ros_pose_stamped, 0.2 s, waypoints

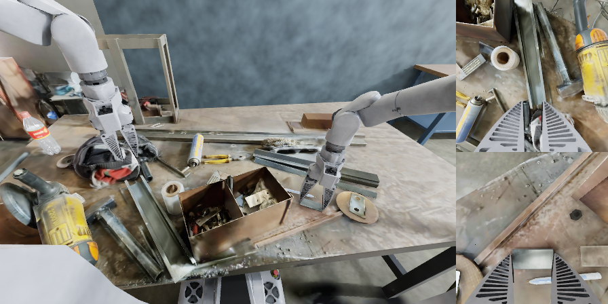R 213 -306 16, -16 7 -98, 41 91 0, 76. L 241 350 234, 5 3 -100, -50 87 0, 34. Base. Camera -222 24 620, 78 0 -63, 0 -100 1
right_pose: {position: {x: 0.2135, y: -0.3063, z: 0.0159}, orientation: {x: -0.208, y: -0.974, z: -0.017, w: 0.085}}
right_gripper: {position: 0.0756}
left_pose: {position: {x: 0.2407, y: 0.3501, z: 0.2342}, orientation: {x: -0.256, y: 0.966, z: 0.008, w: 0.026}}
left_gripper: {position: 0.0338}
base: {forward: 0.0000, left: 0.0000, turn_left: 0.000}

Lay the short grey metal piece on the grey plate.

right_pose: {position: {x: 0.2148, y: -0.3065, z: 0.0288}, orientation: {x: -0.209, y: -0.974, z: -0.016, w: 0.087}}
right_gripper: {position: 0.0661}
left_pose: {position: {x: 0.2407, y: 0.3501, z: 0.2342}, orientation: {x: -0.256, y: 0.966, z: 0.009, w: 0.026}}
left_gripper: {position: 0.0353}
